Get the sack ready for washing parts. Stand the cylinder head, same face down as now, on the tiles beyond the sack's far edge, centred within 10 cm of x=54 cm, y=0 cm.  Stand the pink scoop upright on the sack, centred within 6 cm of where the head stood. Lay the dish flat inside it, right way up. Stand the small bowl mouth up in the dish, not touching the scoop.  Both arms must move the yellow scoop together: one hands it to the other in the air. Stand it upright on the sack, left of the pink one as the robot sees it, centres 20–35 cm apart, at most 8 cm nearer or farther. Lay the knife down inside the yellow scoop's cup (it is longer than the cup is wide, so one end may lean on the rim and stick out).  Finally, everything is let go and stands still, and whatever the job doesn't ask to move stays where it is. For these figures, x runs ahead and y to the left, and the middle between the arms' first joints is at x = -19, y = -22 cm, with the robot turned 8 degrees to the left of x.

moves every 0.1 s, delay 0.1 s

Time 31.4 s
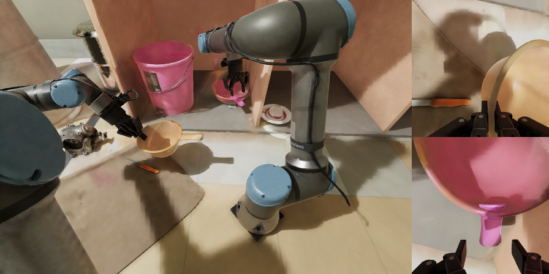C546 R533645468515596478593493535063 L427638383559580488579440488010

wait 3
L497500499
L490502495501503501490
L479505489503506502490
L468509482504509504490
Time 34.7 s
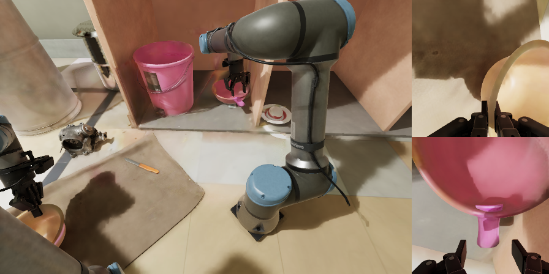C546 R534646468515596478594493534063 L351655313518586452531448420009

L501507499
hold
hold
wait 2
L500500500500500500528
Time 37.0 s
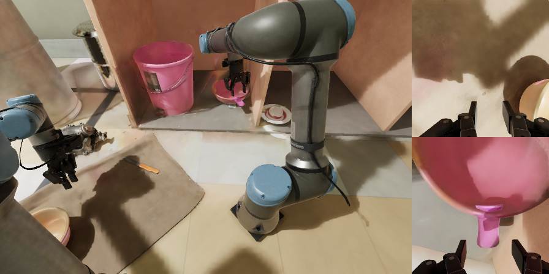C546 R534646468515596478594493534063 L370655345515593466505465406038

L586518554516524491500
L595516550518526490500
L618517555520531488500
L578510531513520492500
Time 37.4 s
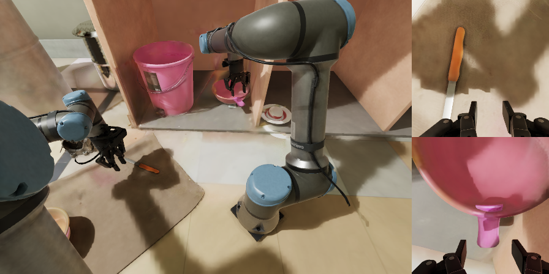C546 R534646468515596478594493534063 L405662368518597484469490405038

L536504512505509496500
L509500503502502499500
L501500499
hold
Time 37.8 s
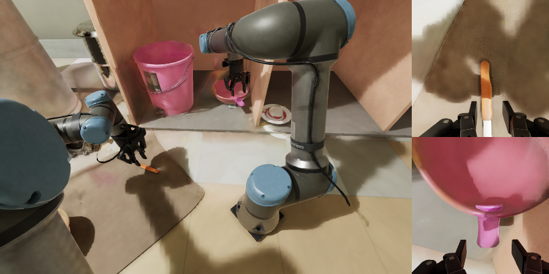C546 R534646468515596478594493534063 L420664373522597489457500410038

hold
hold
hold
hold
hold
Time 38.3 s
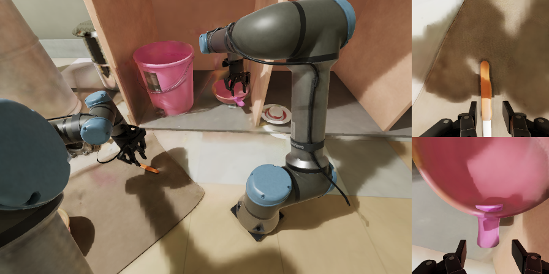C546 R534646468515596478594493534063 L420664373522597490457500409038

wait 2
L500510502
L499529503
L500538503
L500526501
L500509500
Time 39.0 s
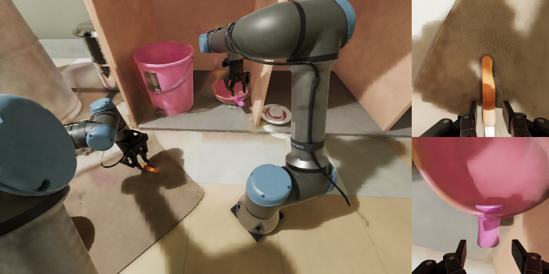C546 R534646468515596478594493534063 L420672374522597490457500409038

hold
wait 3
L500503500
L500503500
L500504500
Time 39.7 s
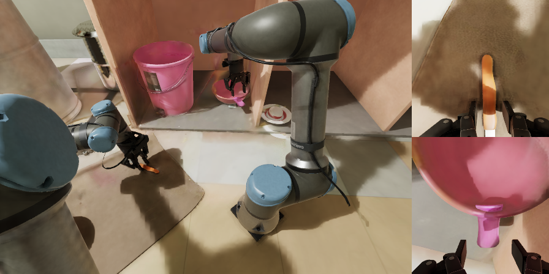C546 R534646468515596478594493534063 L420674374522597490457500409038

L500502500
L500502500
L500502500
L500503500
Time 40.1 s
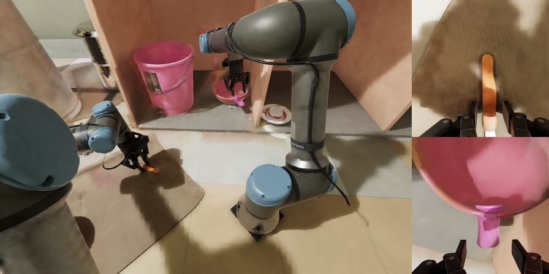C546 R534646468515596478594493534063 L420675374522597490457500409038

L500504500
L500502500
L500500500
hold
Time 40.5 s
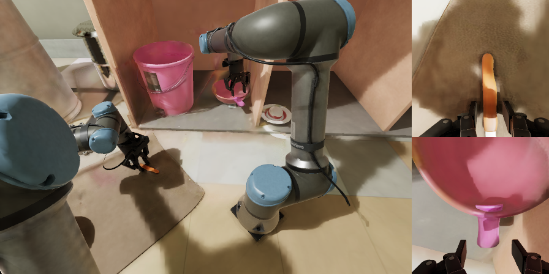C546 R534646468515596478594493534063 L420675374522597490457500409038

hold
L500499500
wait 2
L500498501
L500498501
hold
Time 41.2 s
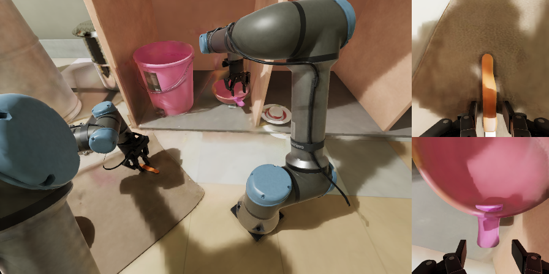C546 R534646468515596478594493534063 L420675374522597490457500409038

hold
hold
L500499500500500500462
L500499500500500500462
L500499500500500500464
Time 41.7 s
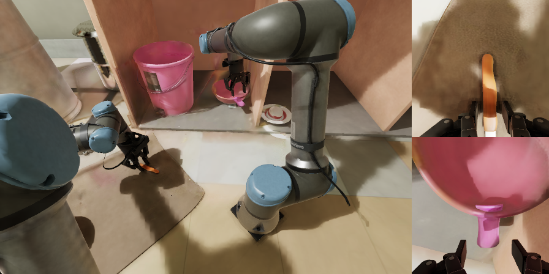C546 R534646468515596478594493534063 L420675374522597490457500409028

L500499500500500500480
L500499500500500500482
L500499500500500500482
L500492501501500500482
L500484501
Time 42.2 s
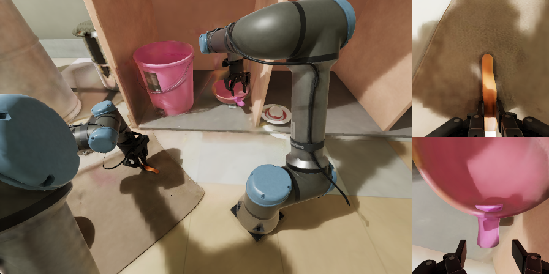C546 R534646468515596478594493534063 L420674374522597489457500409018

L500473500
L500467500
L500469500
L500474500
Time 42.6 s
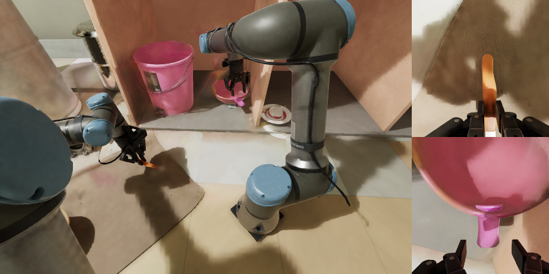C546 R534646468515596478594493534063 L420665374522597490457500409018

L500486500
L499494500
hold
hold
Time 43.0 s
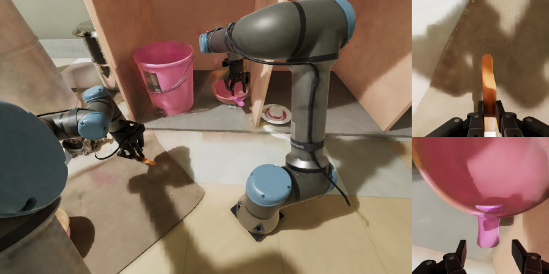C546 R534646468515596478594493534063 L420659374522597490457500410018

hold
L496499499
L485493495502501500490
L469485488504502501490
L454477479507504502490
L442472471509505503490
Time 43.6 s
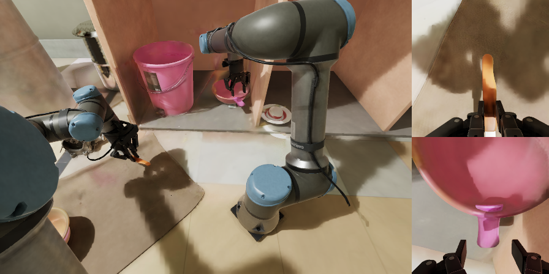C546 R534646468515596478594493534063 L412656371521598493456503410018

L434470461511506504490
L430469452512506505490
L431470444512506507490
L434472438511507510490
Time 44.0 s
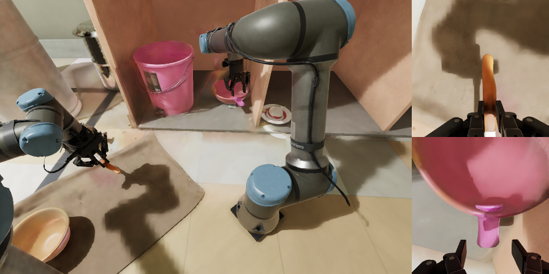C546 R534646468515596478594493534063 L389645356516599505449513415018

L440477432510507512490
L447482428508508513490
L455488429507507513490
L464493433505507514490
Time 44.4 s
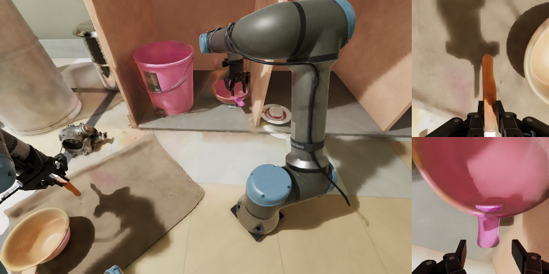C546 R534646468515596478594493534063 L369638334504599516441515421018

L471498437504506514490
L478501444502505513490
L483503452500504512490
L488504461499504510490
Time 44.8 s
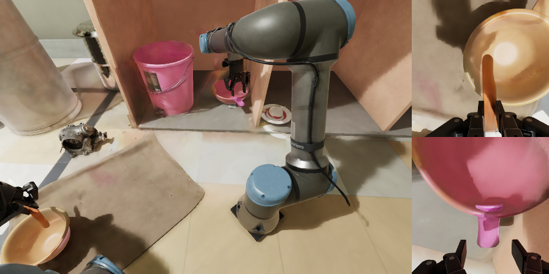C546 R534646468515596478594493534063 L357636309487597521432507427018

L492505471499503507490
L496504482499502504490
L499502493
hold
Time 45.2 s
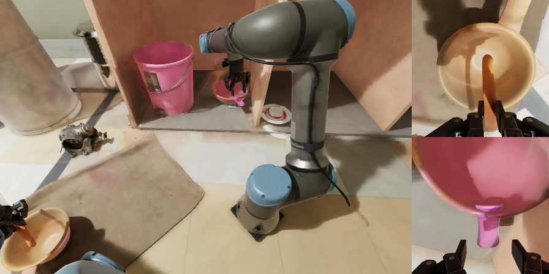C546 R534646468515596478594493534063 L355638299480596521429500429018

hold
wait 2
L498506501
L496520504
L495538506
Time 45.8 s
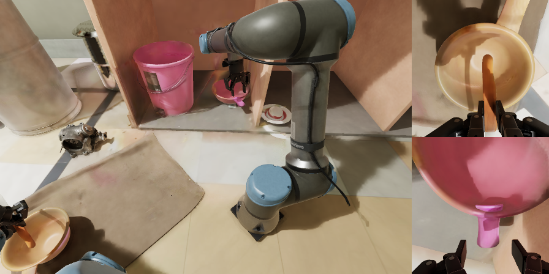C546 R534646468515596478594493534063 L354639299479596520429499430018

L497550506
L501553504
L505546502
L506531501
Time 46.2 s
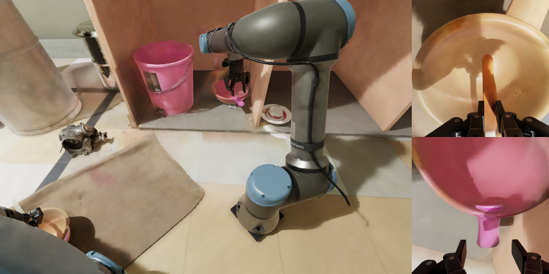C546 R534646468515596478594493534063 L353656301479596520429499430018

L504514500
L501503500
hold
hold
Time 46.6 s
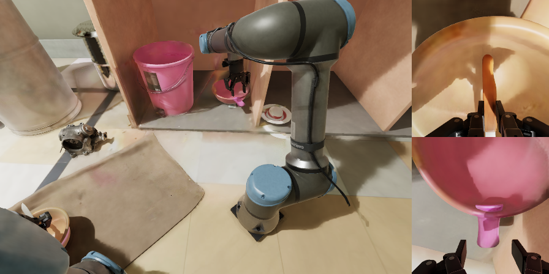C546 R534646468515596478594493534063 L354662301479596520429499430018

hold
L500500500500500500540
L500499500500500500540
L500488500500500500540
L500476501500500500540
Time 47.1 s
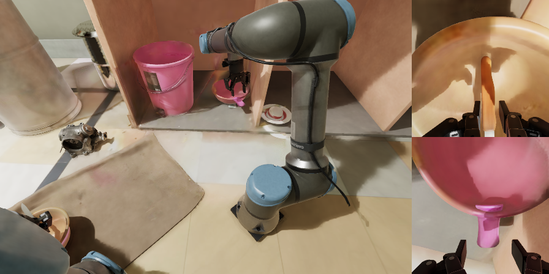C546 R534646468515596478594493534063 L354661301479596520429499430034

L499458501501500500540
L500450501501500500534
L500443500501500501522
L500444500500500501509
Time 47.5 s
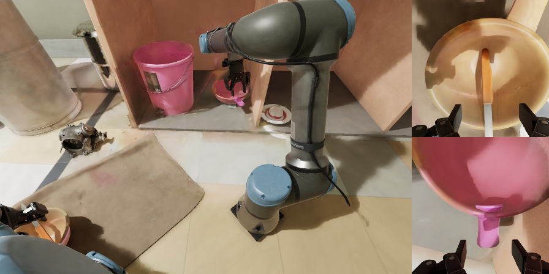C546 R534646468515596478594493534063 L354649301479596521429500430078

L500452500
L500461501
L500480501
L500491501
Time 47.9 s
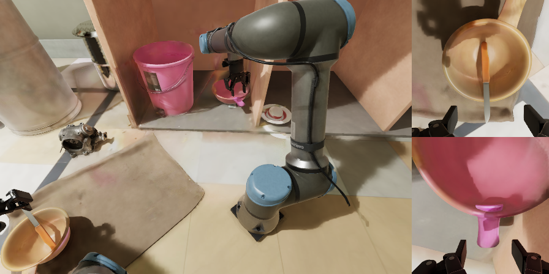C546 R534646468515596478594493534063 L354630301479595521429499430087

hold
hold
R502515500
R506542498
R508553496
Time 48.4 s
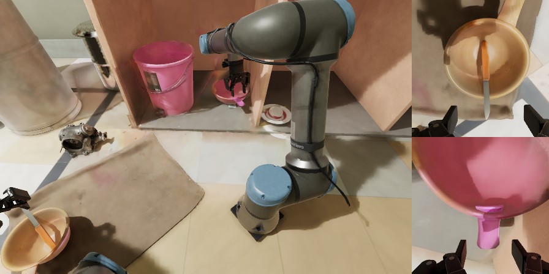C546 R535649468515596478594493534063 L354629301479595521429499430087

R506535496
R503511499
hold
hold
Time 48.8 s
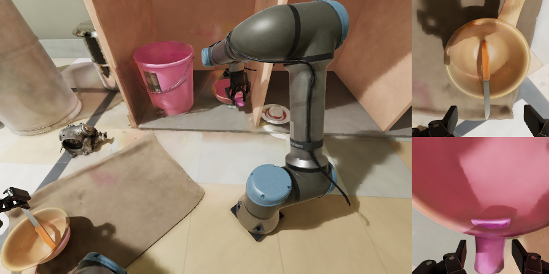C546 R536660467515596478594493534063 L354629301479595521429499430087

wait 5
R500500500500501500460
R500500500500501500460
R500500500500500500460
R499500499500500500460
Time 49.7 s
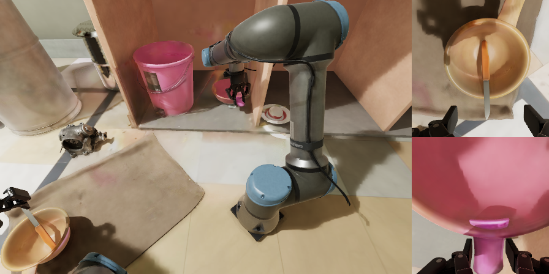C546 R537660467515596478594493534045 L354629301479595521429499430087

R499500499500500500460
R499500500500500500460
R497489495500500500460
R493479490
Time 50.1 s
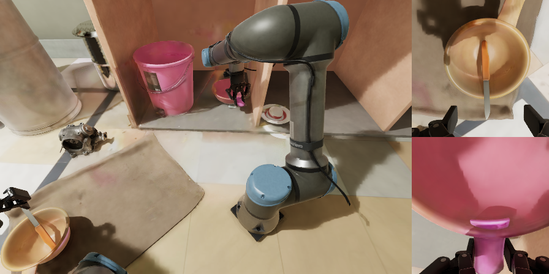C546 R537660467515596478594493534041 L354629301479595521429499430087

R488465479501497498490
R486459471501493496490
R485456462502489494490
R485458458503487493490
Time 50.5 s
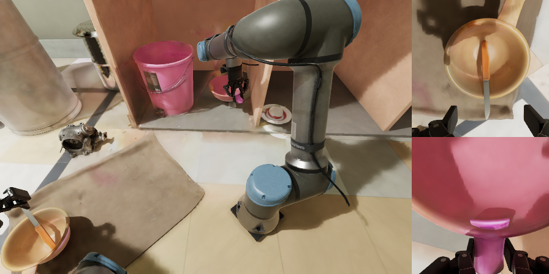C546 R533648459519596479592490539041 L354629301479595521429499430087

R485461455504484492490
R486462454504483491490
R486463454504483491490
R486463453504483491490
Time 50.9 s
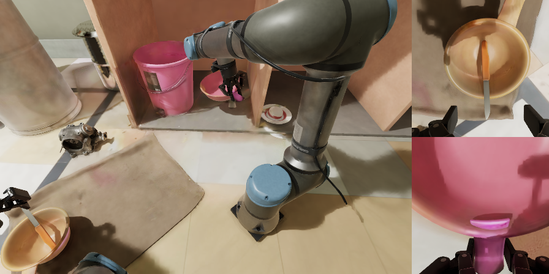C546 R528633443533594488581479555041 L354629301479595521429499430087

R486463454504483491490
R486463453503483491490
R487464455503483491490
R487465455504484491490
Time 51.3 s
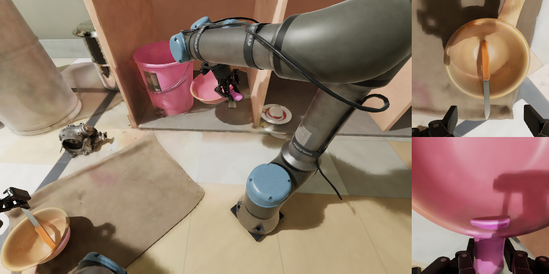C546 R523620426544590501564468570041 L354629301479595521429499430087

R489471463504486493490
R490477470503489495490
R495488484501494497490
R498495493
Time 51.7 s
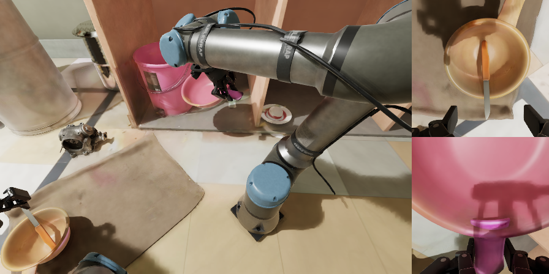C546 R519610413551585512548460578041 L354629301479595521429499430087

hold
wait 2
R495502499500499501490
R479509495499497502490
R456518488498493504490
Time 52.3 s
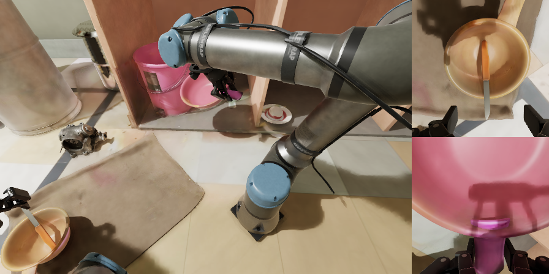C546 R518609412551585513547459579041 L354629301479595521429499430087

R434528478497489505490
R418535465496485506490
R409541450494483506490
R406544435492481506490
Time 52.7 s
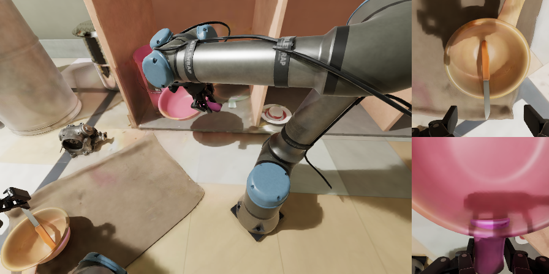C546 R493620403543589517537466587041 L354629301479595521429499430087

R409546420491479506490
R418547407491478506490
R431545398491479505490
R447542396491480503490
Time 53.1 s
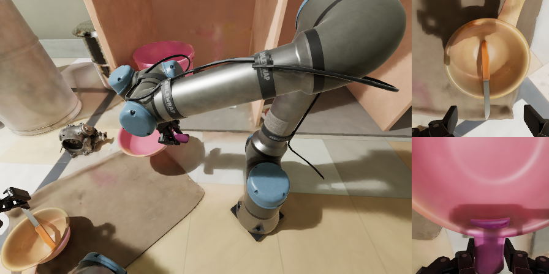C546 R464634378533593517517476596041 L354629301479595521429499430087

R461538398491481502490
R476533407491483501490
R487527421492486500490
R495520440494489500490
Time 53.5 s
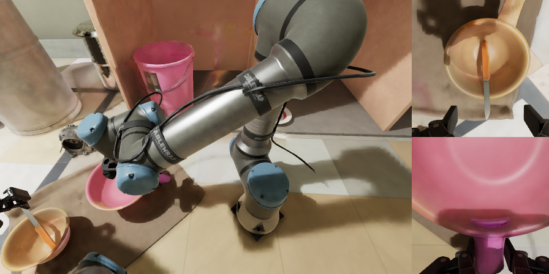C546 R447650337526596512492489599041 L354629301479595521429499430087

R498513462497493500490
R500505484
R500502496
hold
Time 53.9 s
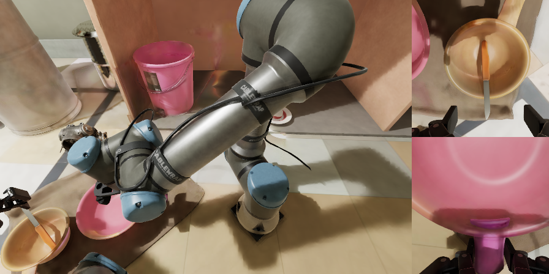C546 R446654324525596511484493598041 L354629301479595521429499430087

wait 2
R500509499
R500526499
R501533500
R501522500
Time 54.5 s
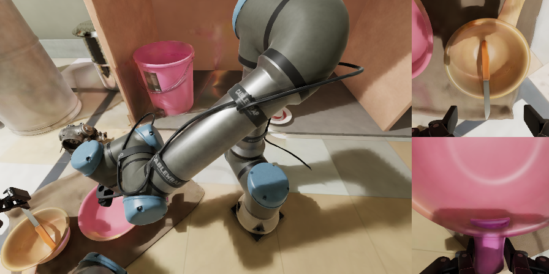C546 R446659324525596511484493598041 L354629301479595521429499430087

R501506500
hold
hold
hold
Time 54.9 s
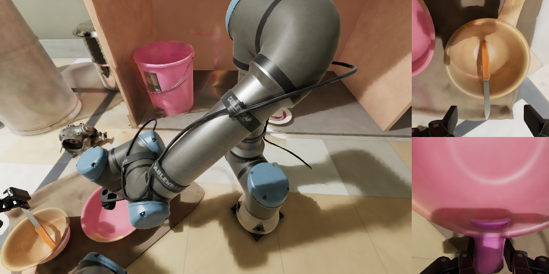C546 R446663324525596511484493598041 L354629301479595521429499430087

R500500500500500500523
R500500500500500500523
R497490499500500500523
R495481498500500500518
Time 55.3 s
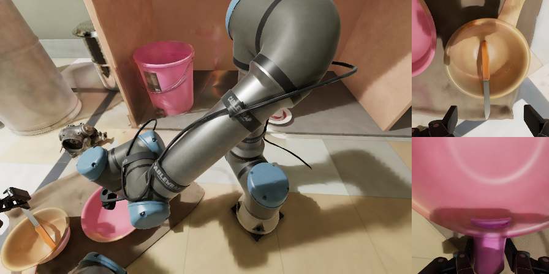C546 R446663324525596511484493598052 L354629301479595521429499430087

R493473497500500500505
R493473497
R495483497
R497493498
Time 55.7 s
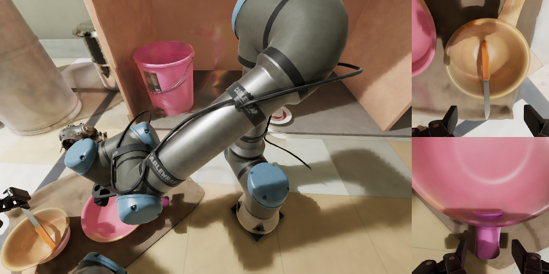C546 R444654324525596511484493598063 L354629301479595521429499430087

hold
hold
hold
R498493499500500500462
R496485498500500500462
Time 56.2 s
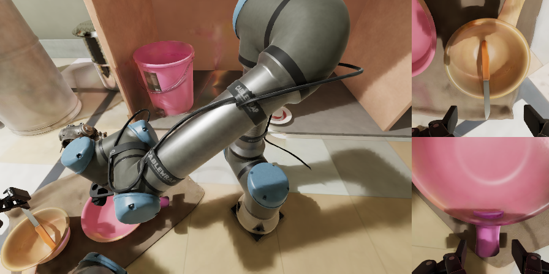C546 R444653323525596511484493598063 L354629301479595521429499430087

R497487499500500500462
R499494499500500500477
R500500500500500500493
hold
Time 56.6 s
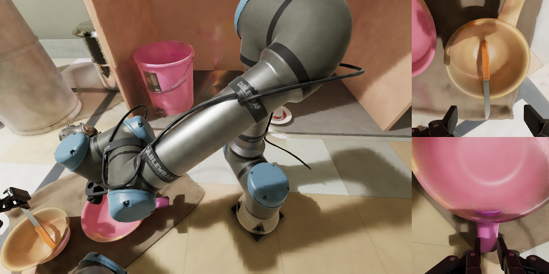C546 R443650323525596511484493598025 L354629301479595521429499430087

hold
R500501502499502501500
R500505508498507501500
R501512516497515503500
R502518525496524504500
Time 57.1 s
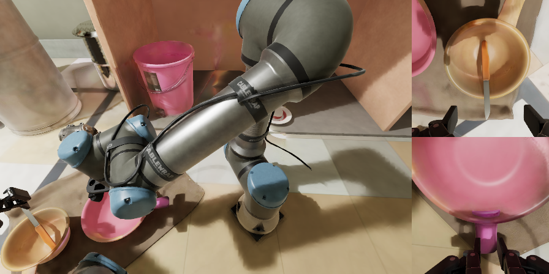C546 R443651324524597508489495599025 L354629301479595521429499430087

R504523533494531505500
R505525540493537506500
R509526546492542507500
R513526551491547508500
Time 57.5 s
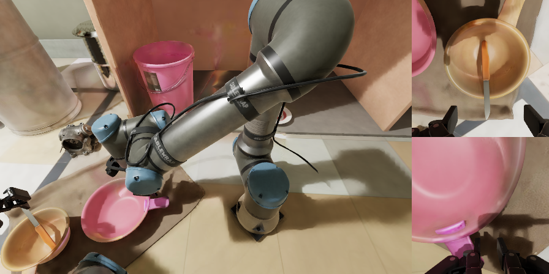C546 R444659337517598492529503596025 L354629301479595521429499430087

R519524554489550509500
R524521555489552509500
R530517554488552509500
R536512553488552510500
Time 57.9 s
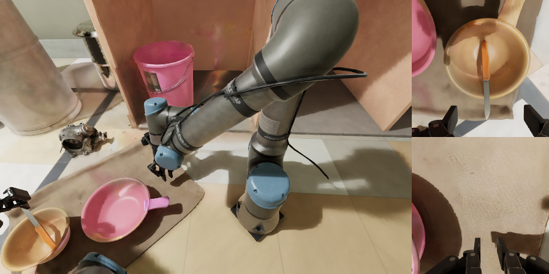C546 R451667356494596474579520558025 L354629301479595521429499430087

R541507549488551511500
R544502544488549511500
R546498537488546511500
R547495530489542512500
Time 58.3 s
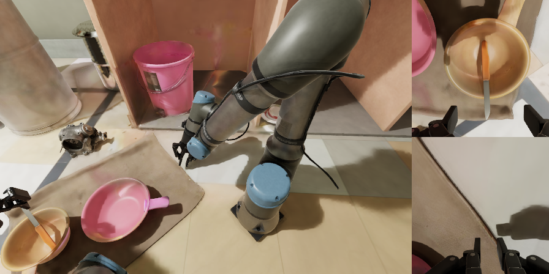C546 R465670374463589473593537495025 L354629301479595521429499430087

R546492523490538511500
R542490517491534511500
R537489512492528510500
R530490507494523508500
